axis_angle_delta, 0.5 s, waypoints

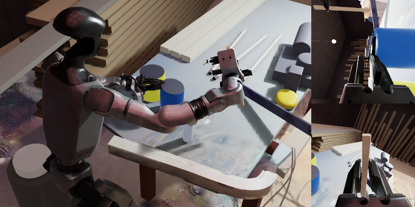R 399 -271 303, 76 65 -2, 62 -72 31, 11. L 311 -50 128, 73 -68 2, 1 -2 -100, 11. Camera -428 -830 957, 51 56 -65, 74 -67 0

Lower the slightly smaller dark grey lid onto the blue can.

right position: 0.0 0.0 0.0; gripper: 0.0
left position: -1.2 1.3 0.1; rotation: 0.63 0.77 -0.08 2.4; gripper: 1.1
